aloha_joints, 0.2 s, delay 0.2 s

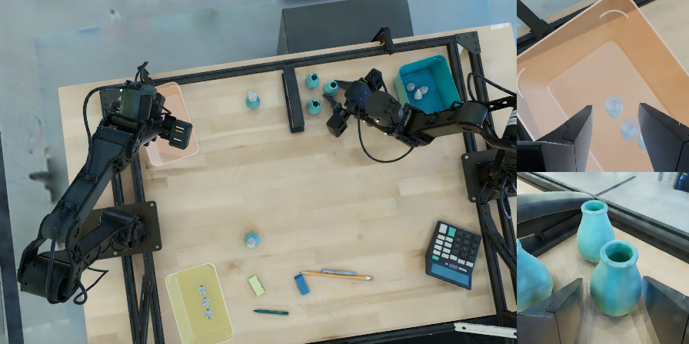R joints -31 120 38 54 15 8, 277 -103 17, 67 57 -47, 65 -76 1, 43. L joints 66 75 39 -31 1 2, 256 338 80, 37 -18 -91, -45 -90 -1, 33. Camera 34 131 1009, 6 -1 -100, -15 -99 0
[1.159, 1.310, 0.688, -0.534, 0.009, 0.035, 0.41, -0.536, 2.090, 0.655, 0.939, 0.259, 0.134, 0.54]

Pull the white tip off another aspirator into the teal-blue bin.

[1.159, 1.310, 0.688, -0.534, 0.009, 0.035, 0.41, -0.535, 2.020, 0.650, 0.873, 0.260, 0.135, 0.54]
